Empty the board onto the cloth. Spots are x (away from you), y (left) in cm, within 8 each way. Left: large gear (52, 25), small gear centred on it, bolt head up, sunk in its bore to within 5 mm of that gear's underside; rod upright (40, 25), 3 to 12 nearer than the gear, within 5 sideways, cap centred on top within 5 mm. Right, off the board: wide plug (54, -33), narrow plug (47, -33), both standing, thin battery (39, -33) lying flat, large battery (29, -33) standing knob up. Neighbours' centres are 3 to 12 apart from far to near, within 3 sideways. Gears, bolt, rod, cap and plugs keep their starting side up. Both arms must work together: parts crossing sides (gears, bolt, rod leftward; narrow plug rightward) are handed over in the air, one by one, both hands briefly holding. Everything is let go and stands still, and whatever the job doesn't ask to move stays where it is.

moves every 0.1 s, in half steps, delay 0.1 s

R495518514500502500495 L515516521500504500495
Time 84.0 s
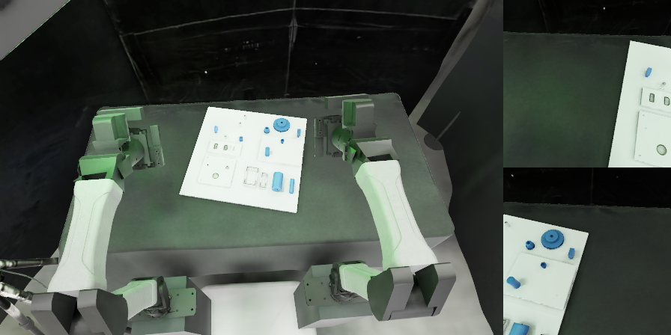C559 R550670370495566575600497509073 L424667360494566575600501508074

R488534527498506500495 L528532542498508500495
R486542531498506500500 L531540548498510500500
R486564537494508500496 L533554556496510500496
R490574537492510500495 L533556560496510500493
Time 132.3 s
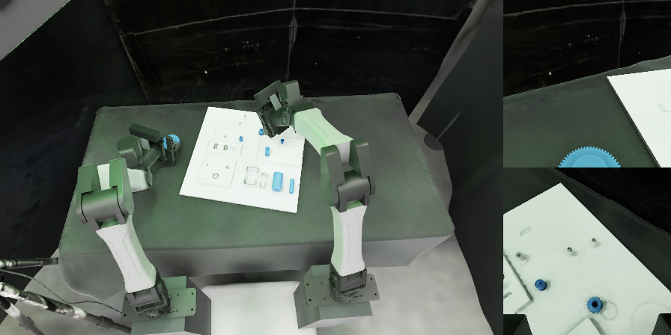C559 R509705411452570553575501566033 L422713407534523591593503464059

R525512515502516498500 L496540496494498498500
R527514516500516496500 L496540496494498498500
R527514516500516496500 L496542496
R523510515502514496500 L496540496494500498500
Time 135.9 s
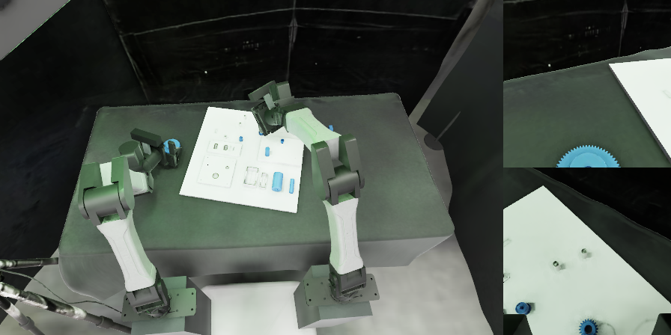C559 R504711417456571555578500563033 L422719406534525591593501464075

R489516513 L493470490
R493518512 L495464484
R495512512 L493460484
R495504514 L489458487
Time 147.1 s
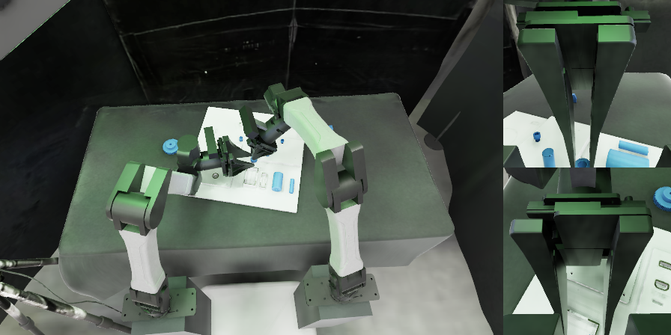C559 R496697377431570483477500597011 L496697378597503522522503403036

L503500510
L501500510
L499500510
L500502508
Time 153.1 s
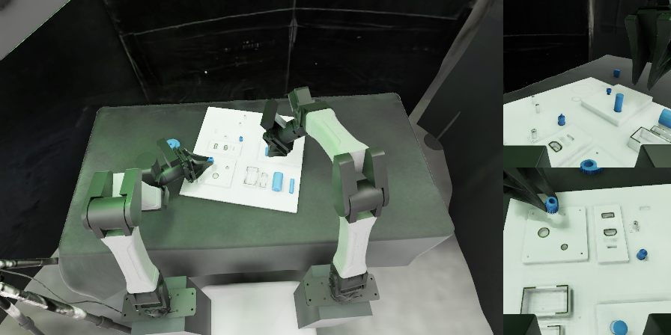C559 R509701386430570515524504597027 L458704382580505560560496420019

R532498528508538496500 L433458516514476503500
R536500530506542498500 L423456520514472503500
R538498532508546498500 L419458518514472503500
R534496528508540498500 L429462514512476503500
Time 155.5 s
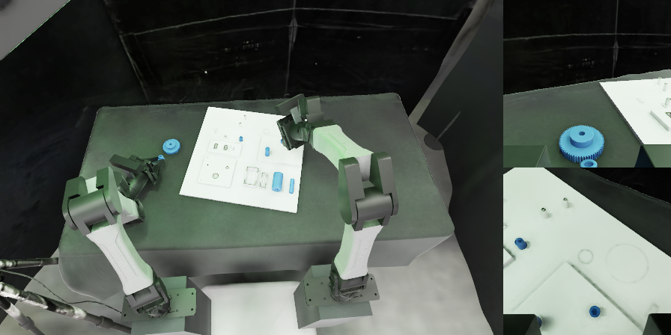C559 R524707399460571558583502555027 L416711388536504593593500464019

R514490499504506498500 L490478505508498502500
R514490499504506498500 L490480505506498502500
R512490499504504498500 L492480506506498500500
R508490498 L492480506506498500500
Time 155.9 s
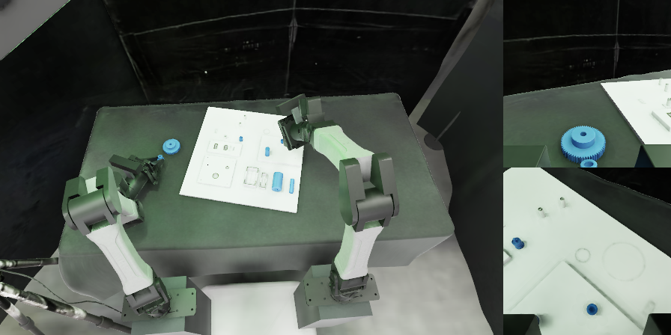C559 R525707399462571559584501554027 L416711388536504593593500464019

R504494500 L494482506506498500500
L496484506
R500504500 L498486504
R500506498 L498488504
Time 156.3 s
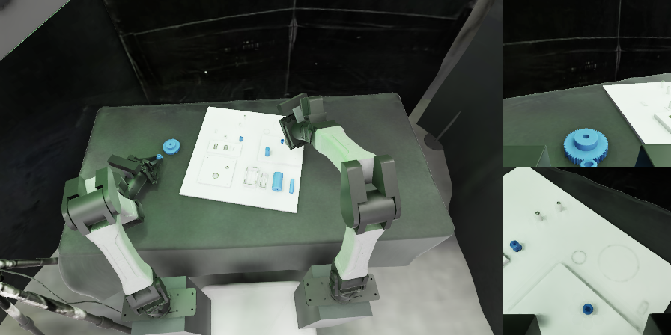C559 R526705399462570560585500553027 L415710388535502594594500465019

R500504498 L498490504
R500504498 L500490504
L500492502
L500494500
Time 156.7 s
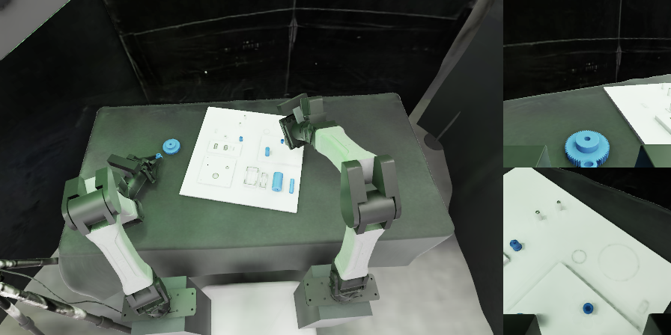C559 R526706399462570560585500553027 L415710388535502594594501465019

L500496500
hold
hold
hold
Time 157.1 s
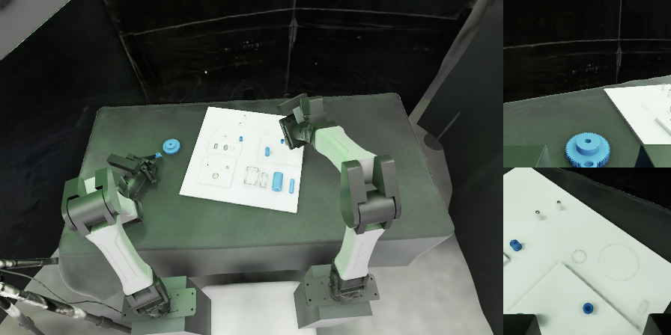C559 R526706399462570560585500553027 L415709388535501594594501465019

R490506507 L511500519
R481510517 L522500539500502500500
R474514527 L527500560
R474518537 L534514564
R474514533 L526534543488500495500
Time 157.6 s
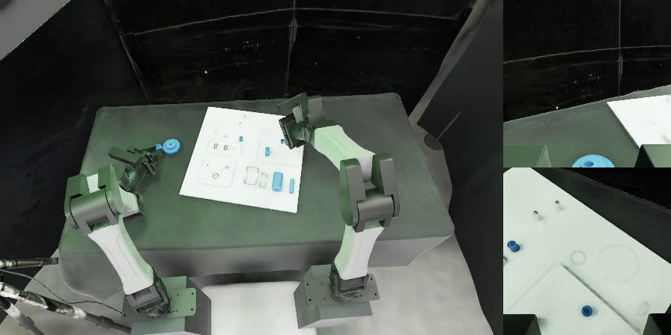C559 R525707401463571560585500553027 L417702397536495593593507464019

R478510527 L518554533482498493500
R481508523 L517560527480498493500
R483508523 L516556531482498493500
R483508521 L519550525484500495500
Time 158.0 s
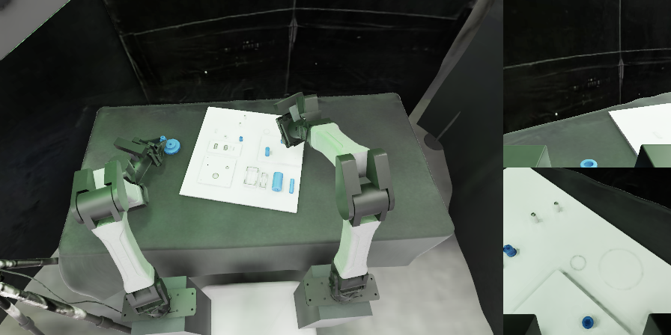C559 R524709403463571559585500553027 L419703403535495594594506465019

R483512521 L517554519484500495500
R483514521 L513558513484500495500
R483514521 L511562511484500495500
R483516519 L512564505484500495500
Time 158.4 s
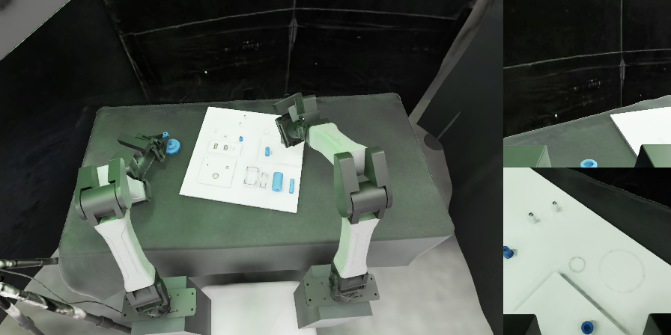C559 R523711404463571559585500553027 L420704406535496594594506466019

R483516519 L512564501484502495500
R483514519 L512560499486502495500
R483514517 L510556499488502497500
R483514515 L510550499490502497500
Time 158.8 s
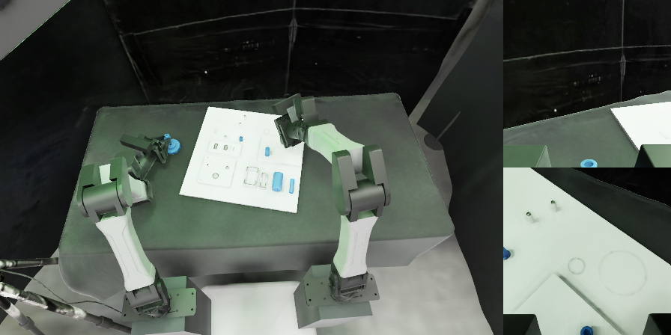C559 R523712405463571560585500553027 L420707406535498594594504466019

R485510513 L510542499490502497500
R485508513 L510536499492502498500
R487508511 L510534499492502498500
R487508511 L510534499492502498500
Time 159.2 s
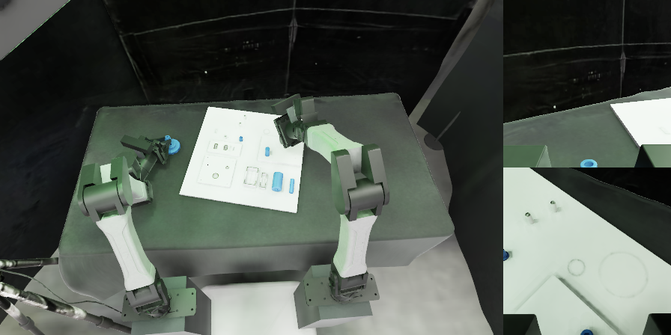C559 R522713405463571560585500553027 L420708406535499594594503466019

R485508509 L510534499492502498500
R487506509 L510530499494502498500
R492500508 L508520498
R498494506 L504508498
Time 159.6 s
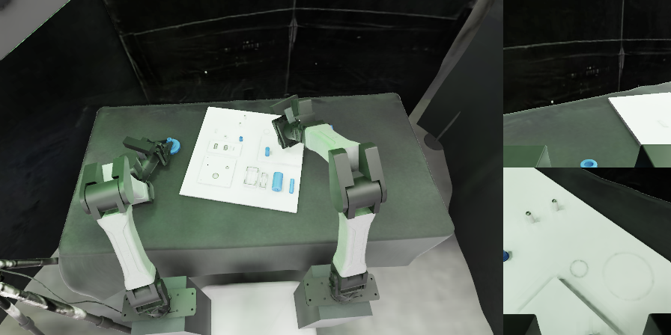C559 R521714406463571559585500553027 L421712406535500594594502465019

R502494504 L502506498
L500506498
L500506498
L500506498
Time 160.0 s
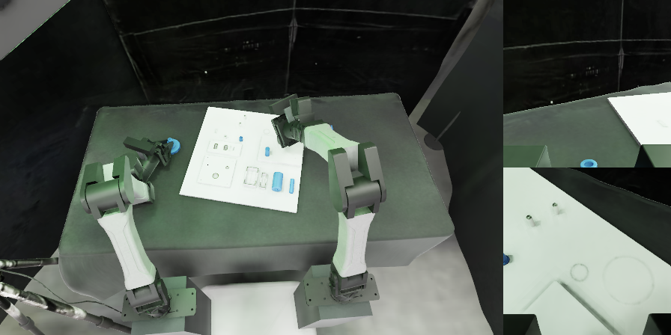C559 R520714407462571560585500553027 L421712406535500594594502465019

L500504498
L500504498
L500506498
L500504498
L500504498
L500504498
L500506498
L500508498
L500508498
L500508498
L500508498
L500508498
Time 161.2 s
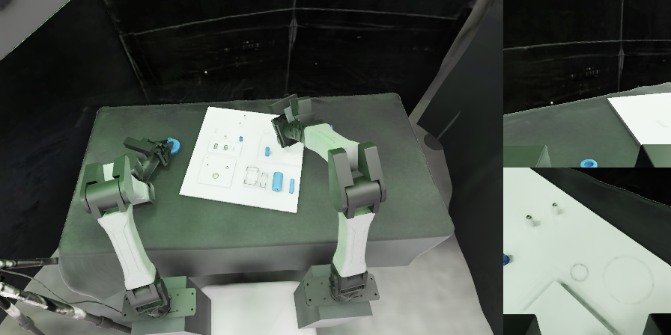C559 R520714407462571560585500553027 L421712406535500594594502465019

L500508498
L500508498
L500508498
L500508498
L500508498
L500508498
L500506498
L500508498
L500506498
R500500500500498500494 L500506498496500500519
R500500500500498500494 L500506498496500500519
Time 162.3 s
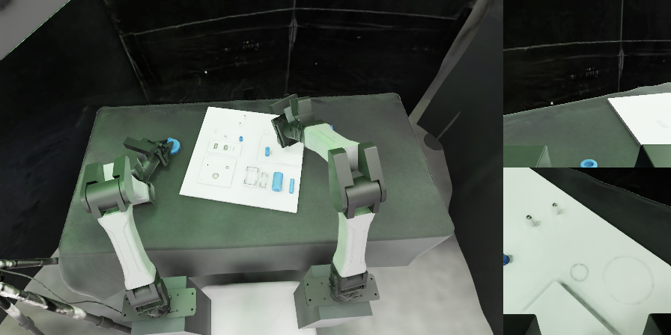C559 R520714407462571560585500553023 L421712406535500594594502465023

R500500500500498500488 L500506498498500500514
R498500500500498500490 L500486502
R498500500500498500491 L498476504508500504500
R498500500500498500494 L498476504508500502500
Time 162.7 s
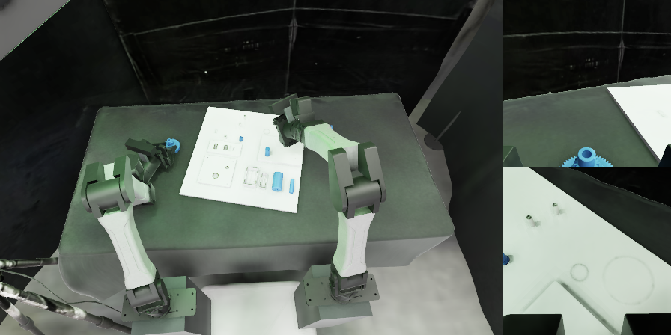C559 R520714407462571560585500553010 L421716405535504594594499465038

R498500500500498500495 L498478504508500502500
R498500500500498500495 L500478504508500502500
R500500500500500500504 L500478504508500502500
L500478504508500502500
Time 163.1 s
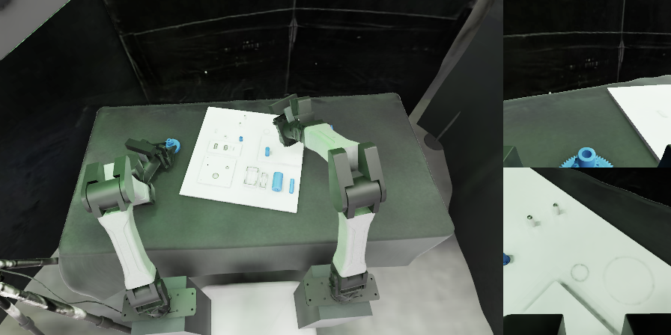C559 R520714407462571560584500554010 L421716405535504594594499465038

L498480504508500502500
L498482504506500502500
L500484504
L500488502
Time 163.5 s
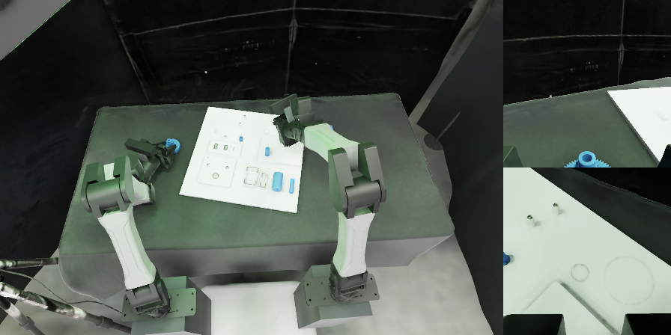C559 R520714407462571560584500554009 L421715406535502594594500465038

L500490502
L500494502
hold
hold
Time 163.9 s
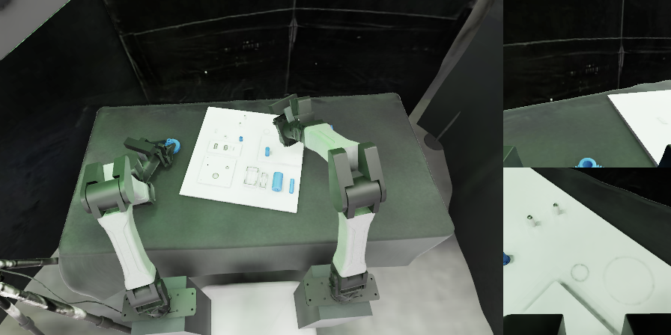C559 R520714407462571560584500554009 L421713406535501594594501465038

hold
R500492500 L498492498
R500484500 L494482496
R500472500 L491472485
R500466498 L491474473
R498452498 L502478462494506500500
R498438496502498502500 L508482456492512498500
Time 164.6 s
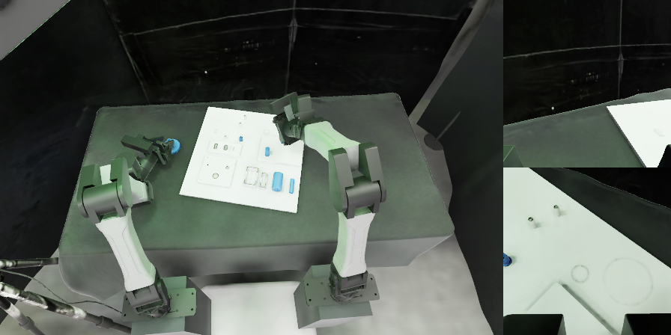C559 R520712407462572559584500554009 L421705404535498594593504465038

R493434490504488502500 L537480456490524497500
R487438481502480500500 L558478457490534499500
R487460479500480500500 L554490469490530497500
R482474469498470498500 L562500465488534499500
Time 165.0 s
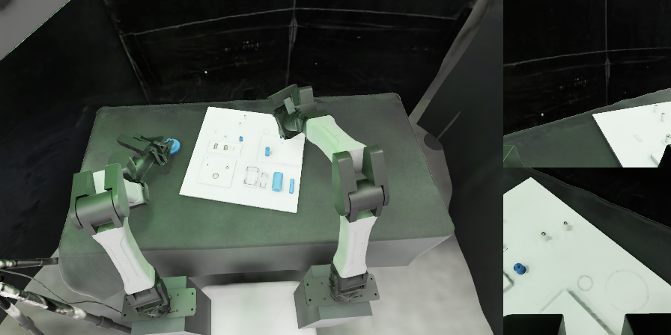C559 R519702407458570558581500558009 L425697399545497589589506455038

R478482459498462498500 L574512460486540497500
R471480452498452498500 L591518453486546499494
R467470452500446498500 L599516449488548499494
R472470464504458500500 L572518460488536499500
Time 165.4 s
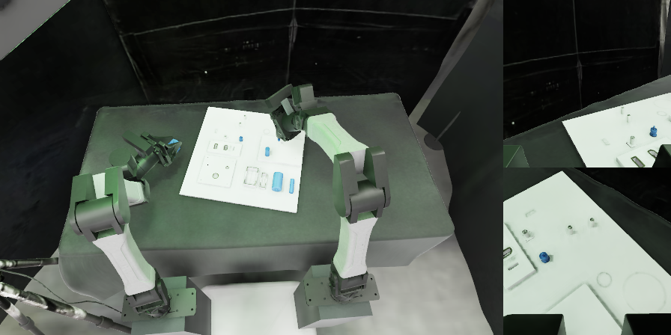C559 R516701402449571548569501572009 L437696395561499580580505440028

R470472462504456500500 L570520458488536499500
R468476456502454500500 L575520456490538499500
R474480464500462498500 L558518463490530497500
R470482462502460500500 L568518458490534499500
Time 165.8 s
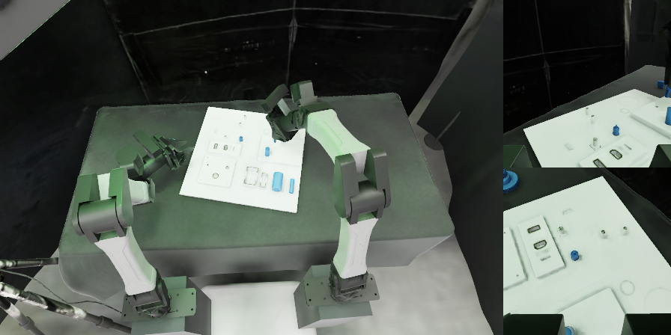C559 R512697398440570538553500585009 L447696390573500568568505427032

R468490456500454498500 L573516456492536500500
R476500461498464498500 L556514463492530500500
R472504458498460498500 L566514458492534500495
R470514456496456498500 L571514456492536500495
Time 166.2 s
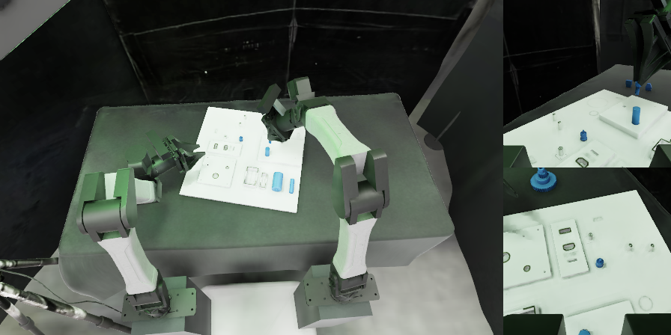C559 R508694393434570528538499593009 L457696386582501557557505418029

R476518463496464498500 L554512465492528500500
R472524460494460498500 L564510462492534500500
R471530454494454498500 L568508460492536502500
R476528465494464498500 L552506469494528502500
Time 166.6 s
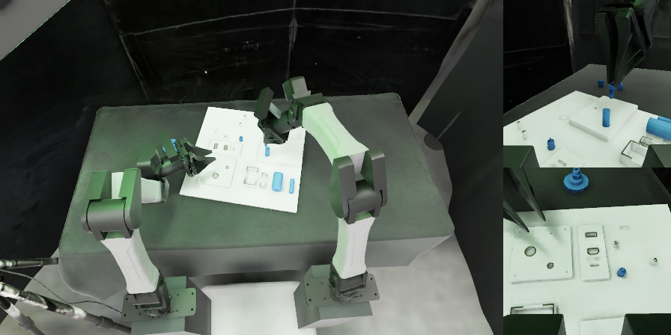C559 R504694389430570516520498598009 L467697381590502544544503410027

R474528460494460498500 L558504471496530500500
R474526458494460498500 L555502475496528500500
R478522465494464500500 L551502479496526500500
R478524465494466500500 L549508487494520500500
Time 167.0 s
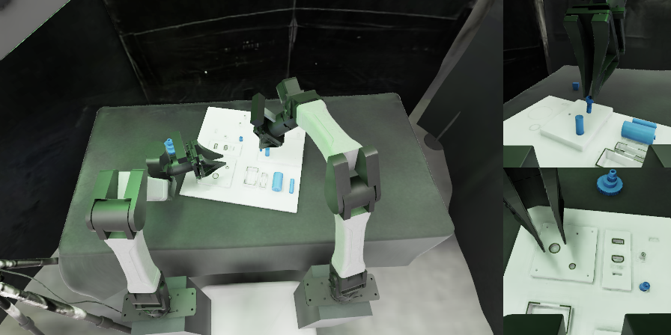C559 R500694385429570503502497600009 L476696377595502531531505405027

R482524465494470498500 L542514492492514500500
R484524469494472498500 L538518498492510500500
R485522473494476498500 L532522502492508502500
R487522477494480500500 L526526503490504501500
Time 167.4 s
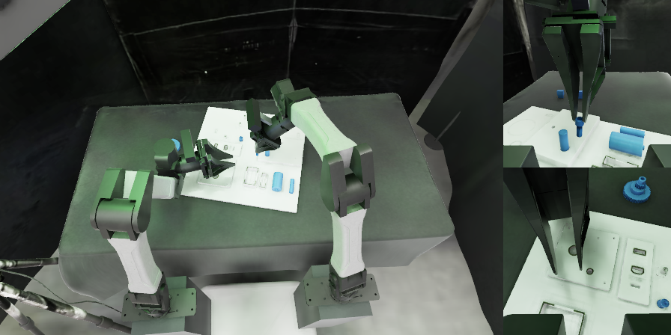C559 R498695381429570493489498599009 L483694375597501524524506403027

R493522482494484500500 L516528507488502501500
R493522484494486498500 L514528509488500501500
R491520485494486498500 L515530511488498501500
R489520485494486498500 L517530513488498501500
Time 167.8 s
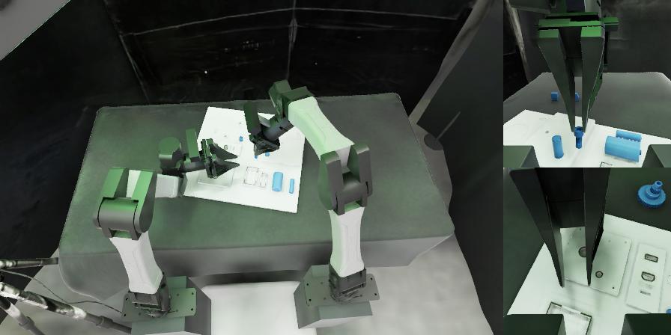C559 R497695379430570489482498598009 L485694375597501522522506403027

R489522485494486500500 L519530513488498501500
R493522486494490500500 L511528513490498499500
R497522490494494500500 L505528510490496499500
R496520492496496500500 L502526508490498499500
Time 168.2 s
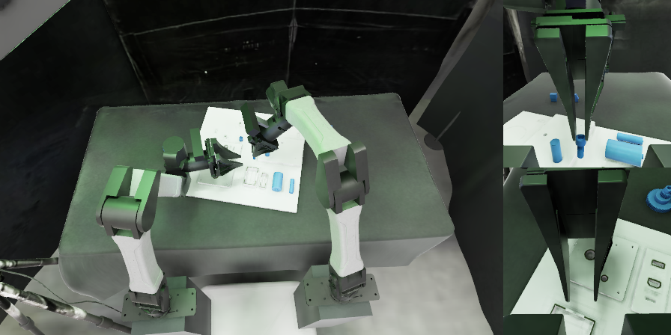C559 R496695378430570486478498598009 L487695376597502522522506403027

R496520494 L502524508490498499500
R496520494 L502522506490498501500
R496520494494498498500 L502522506492498502500
R498518494 L502520506492498500500
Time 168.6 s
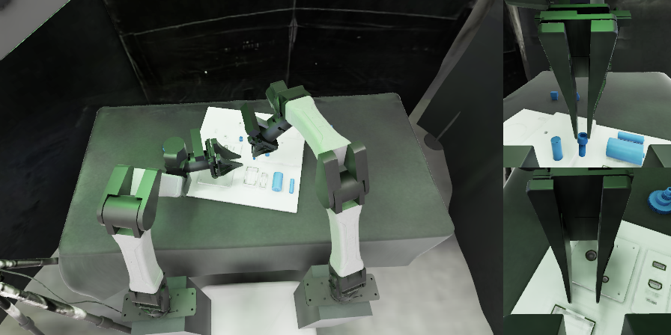C559 R496696378430570485477498597009 L487696376597502523523505403027

R500514494 L500514504494500500500
R502506496 L500508502
R502500498
L500494500
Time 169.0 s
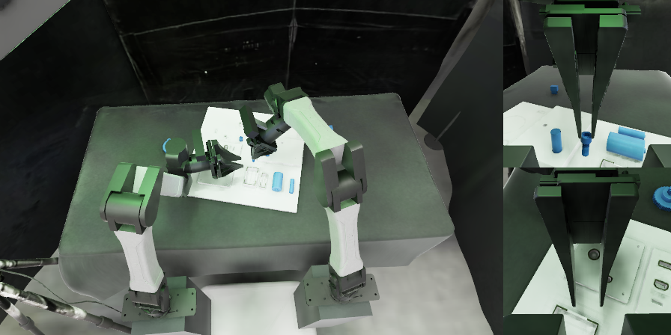C559 R496698378431570483477500597009 L487699377597503523523502403027

L500496500
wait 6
L516500503
L528502506
L536502506
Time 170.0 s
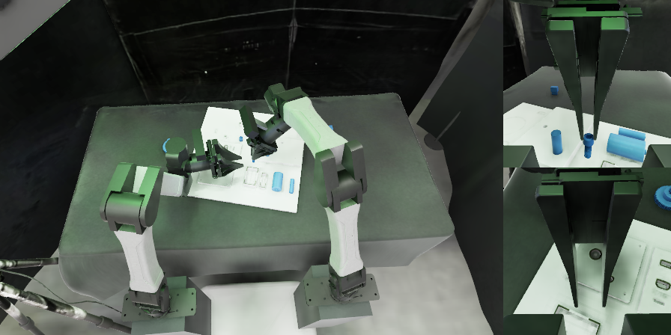C559 R496698377431570483477501597009 L489698377597503523523502403027

L530506506
L522512507
L516512509
L518512509
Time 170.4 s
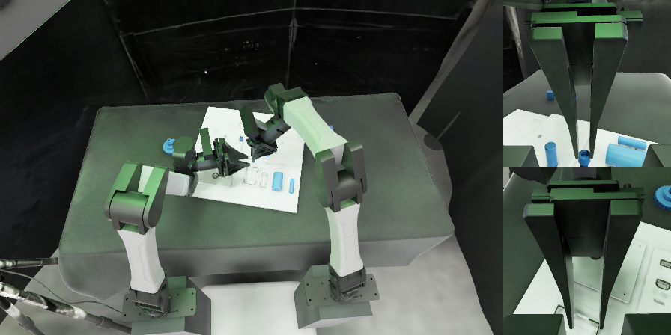C559 R496698377431570483477501597009 L493698378597502522522503403027

L520510507
L518510507
L516510505
L514512507
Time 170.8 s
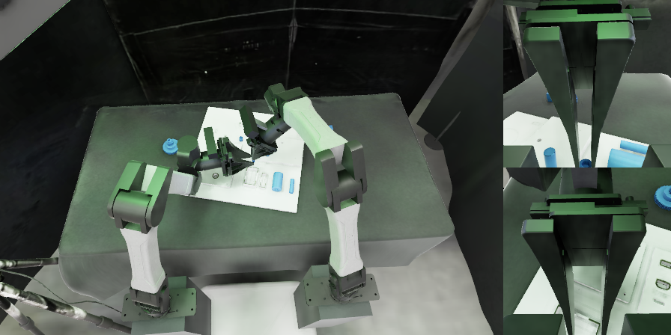C559 R496698377431570483477501597009 L496698378597502522522503403027

L508512504
L504512502
L502512502
L502512500
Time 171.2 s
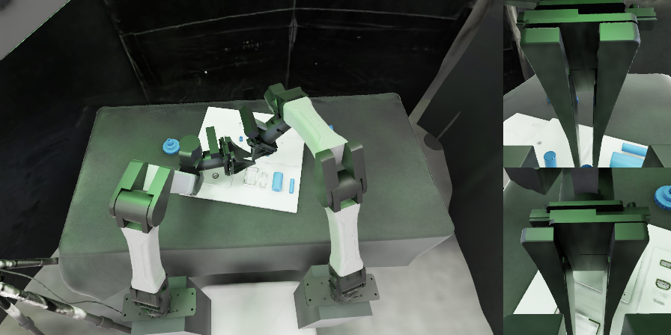C559 R496698377431570483477501597009 L497698379597502523523503403027

L502512500
L502510500
L502506500
hold
hold
